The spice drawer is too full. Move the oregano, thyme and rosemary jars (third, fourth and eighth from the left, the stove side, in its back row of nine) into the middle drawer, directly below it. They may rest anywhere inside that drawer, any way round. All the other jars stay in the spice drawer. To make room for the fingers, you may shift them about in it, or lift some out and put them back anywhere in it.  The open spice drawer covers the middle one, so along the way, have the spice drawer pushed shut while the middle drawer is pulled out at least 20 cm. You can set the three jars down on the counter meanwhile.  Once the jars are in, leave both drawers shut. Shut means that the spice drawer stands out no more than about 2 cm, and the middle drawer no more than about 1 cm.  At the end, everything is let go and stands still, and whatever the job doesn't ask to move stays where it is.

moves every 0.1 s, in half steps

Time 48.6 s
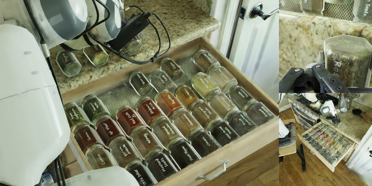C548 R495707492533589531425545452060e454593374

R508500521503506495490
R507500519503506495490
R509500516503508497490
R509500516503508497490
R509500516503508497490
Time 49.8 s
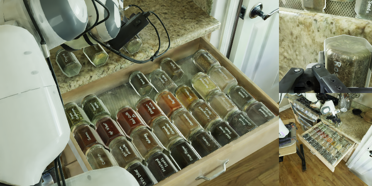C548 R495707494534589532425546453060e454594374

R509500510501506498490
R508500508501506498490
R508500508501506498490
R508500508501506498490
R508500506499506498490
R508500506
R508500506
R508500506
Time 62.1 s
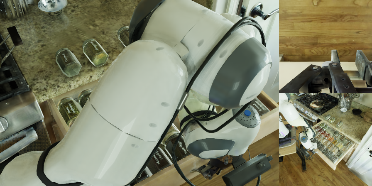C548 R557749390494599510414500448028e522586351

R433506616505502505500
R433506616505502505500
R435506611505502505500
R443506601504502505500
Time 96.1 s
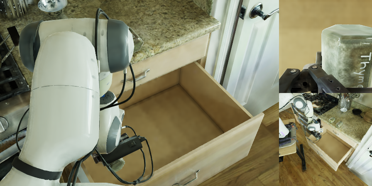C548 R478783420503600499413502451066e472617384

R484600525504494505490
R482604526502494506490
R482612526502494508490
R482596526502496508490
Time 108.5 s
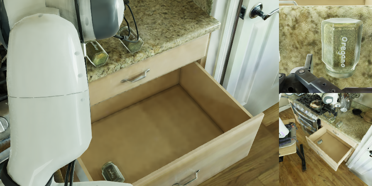C548 R464696481500600498413499450088e468584371

R502554501
R500546500
R500536500
R500534500
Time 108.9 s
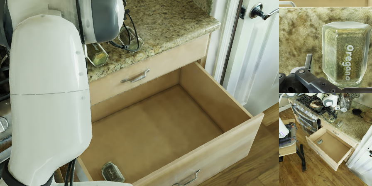C548 R464703481500600498413499450088e468588373

R500526500
R500524500
R498520501
R498520501
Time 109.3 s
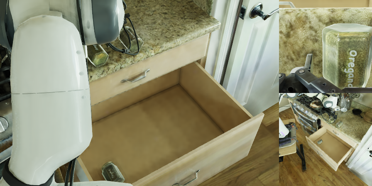C548 R464706481500600498413499450088e468589374

R498522501
R498522501
R498522501
R499516502
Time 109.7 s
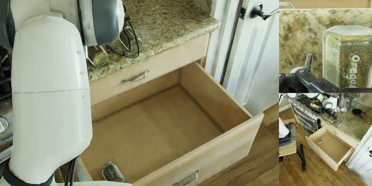C548 R464709481500600498413499450088e468591375

R499510502
R499506502
R497502503
R497502503
R499502502
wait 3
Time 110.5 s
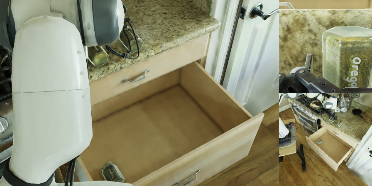C548 R464710481500600498413499450088e468591375

hold
hold
R499502496
R498500494
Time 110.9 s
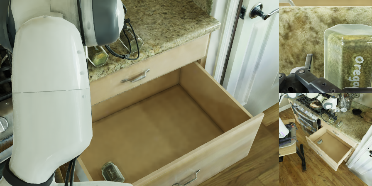C548 R465711482500600500413500450088e468591375

R498498494
R496496495
R497494497
R497494497
R497492497
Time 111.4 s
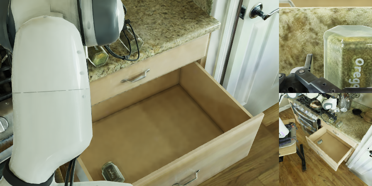C548 R465711482500600500413501450088e468591375

R497492497498498501460
R497492497498498501460
R497492497498498501460
R497492497498498501460
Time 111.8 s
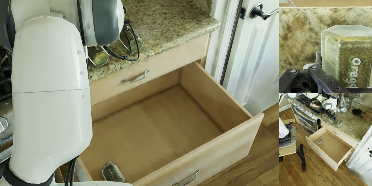C548 R464711482500600500413501450066e468591375

R497494497498498501460
R499494496498498501460
R499494496498498501460
R499494496
R499494496
R499494496
R499494496
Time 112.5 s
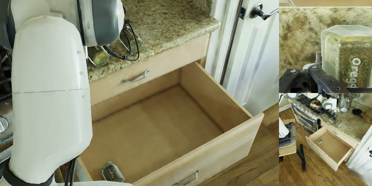C548 R464711482500600500414501450066e468591375

R500466494
R502440491
R517426470
R529422448
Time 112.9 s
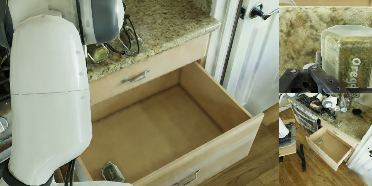C548 R465705481500600500414500449066e468587373

R545448423
R555472408
R558490401
R546496425
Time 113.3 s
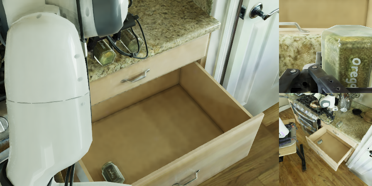C548 R472701469501600497414500449066e471578366

R542500426
R540502429507500502490
R545504423507500502490
R539500437507500502490
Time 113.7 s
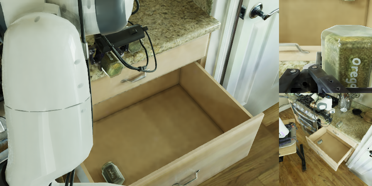C548 R479703458501600497414499449066e473573361

R537510440507500502490
R536520442507500502490
R539534437507500502490
R530526452507502502490
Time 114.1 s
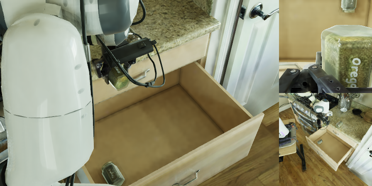C548 R484708448501600497414499448066e475570358

R529538463507502502490
R524548473507502502490
R524562475507500502490
R519556484507500502490
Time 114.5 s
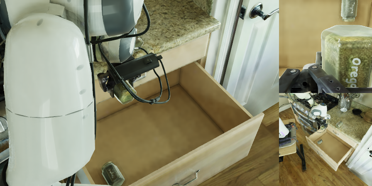C548 R488716441501600497414499449066e476571359

R517568493507502502490
R515576500507502502490
R513588503507502502490
R508574508507500502490
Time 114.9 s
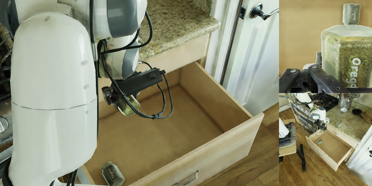C548 R491726437501600497414499449066e477575363

R508578508507500502490
R509582510507502502490
R509590510507502502490
R508576514507502502490
